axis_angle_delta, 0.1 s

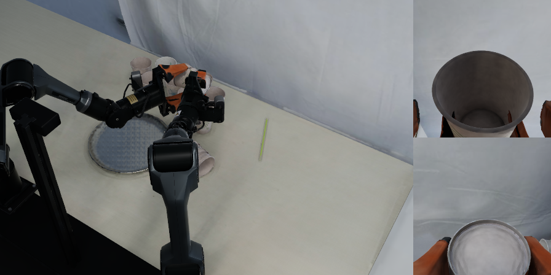R 434 -71 268, 96 29 -5, -4 -3 -100, 56. L 415 -24 264, 89 -45 8, -7 3 100, 96. Camera -496 -666 1215, 59 36 -72, 53 -85 0

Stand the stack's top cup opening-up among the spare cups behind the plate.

right position: 0.0 0.0 0.0; rotation: 0.22 -0.84 -0.49 0.2; gripper: 4.9
left position: 1.8 -0.7 0.4; rotation: 0.91 0.04 -0.42 0.1; gripper: 8.0
